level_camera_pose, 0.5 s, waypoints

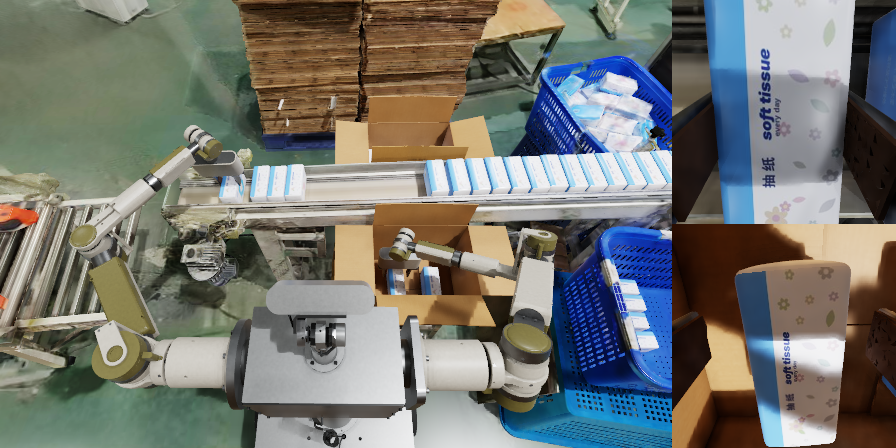R 206 1340 584, 0 100 0, 100 0 -2, 84. L -391 1041 805, 6 98 21, 100 -6 -1, 55. Camera 1091, -2 86 52, 100 2 0
R552835396500600500600500498084 L402760451506598521600494499055

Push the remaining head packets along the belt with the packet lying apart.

L410760451505598521600495499042
